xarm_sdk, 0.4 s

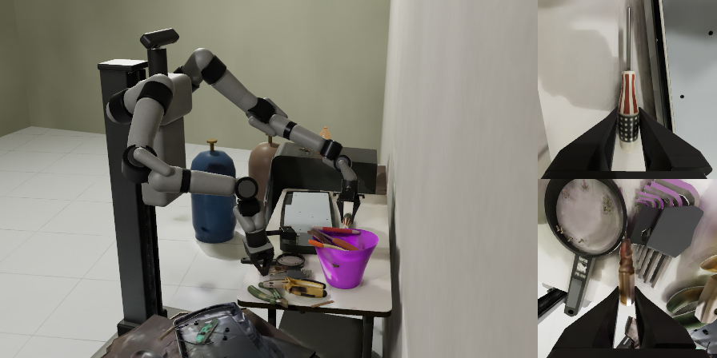R 430 -261 16, 15 10 -98, 58 -82 0, 21. L 578 154 16, 4 -34 -94, -99 -12 0, 30. Camera 939 -1664 833, -31 89 -34, 94 33 0
right.set_servo_cartesian([430.0, -261.5, 15.5, 179.9, -10.4, 35.3])
right.set_gripper_position(202)
left.set_servo_cartesian([577.7, 154.2, 16.2, 179.9, -20.1, -83.0])
left.set_gripper_position(281)

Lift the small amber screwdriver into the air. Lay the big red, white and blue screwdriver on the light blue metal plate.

right.set_servo_cartesian([427.4, -261.9, 13.9, 180.1, -10.0, 35.3])
right.set_gripper_position(0)
left.set_servo_cartesian([578.9, 151.8, 18.6, 180.6, -20.0, -83.7])
left.set_gripper_position(0)
